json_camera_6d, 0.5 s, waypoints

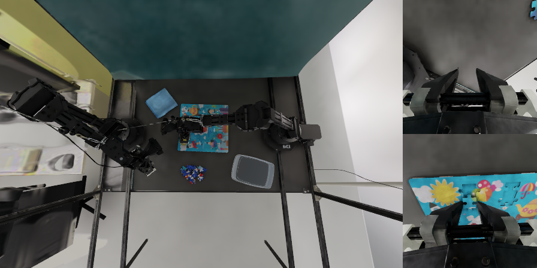R -85 -7 807, 2 20 98, 4 -98 20, 26. L -282 142 715, 1 20 98, 62 77 -16, 35. Camera 807, -2 -20 -98
{"right": {"position": [-0.085, -0.007, 0.807], "rotation": [-0.999, -0.040, 0.024, 0.044, -0.979, 0.198], "gripper": 0.026}, "left": {"position": [-0.282, 0.142, 0.715], "rotation": [0.785, -0.608, 0.114, 0.619, 0.768, -0.163], "gripper": 0.035}}

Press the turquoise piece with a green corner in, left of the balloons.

{"right": {"position": [-0.078, -0.004, 0.803], "rotation": [-0.999, -0.038, 0.023, 0.042, -0.980, 0.196], "gripper": 0.019}, "left": {"position": [-0.282, 0.142, 0.715], "rotation": [0.787, -0.606, 0.115, 0.617, 0.770, -0.162], "gripper": 0.035}}
